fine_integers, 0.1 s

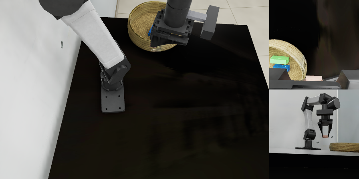R 140 93 100, 0 0 -100, -40 -92 0, 34. Camera 46 -299 540, 4 45 -89, 100 -8 0
13985,9281,10010,30733,-6474,-40,3352

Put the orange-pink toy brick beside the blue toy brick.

13895,18110,10974,30668,-8157,139,0
